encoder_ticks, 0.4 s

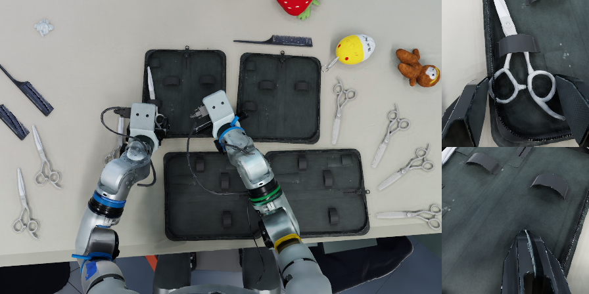R joints -48 -1 14 14 16 55 -1, 412 -23 15, 75 32 -59, 39 -92 0, 0. L joints -39 38 -16 0 -58 59 31, 397 113 14, 72 -12 -69, -19 -98 -3, 56. Camera 152 -9 845, 19 -4 -98, -9 -100 2
1505,2038,2202,2211,2225,2669,2037,0,1609,2482,1869,2052,1390,2724,2405,56

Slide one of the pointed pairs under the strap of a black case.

1498,2035,2200,2219,2230,2682,2043,0,1611,2485,1869,2051,1390,2714,2401,71
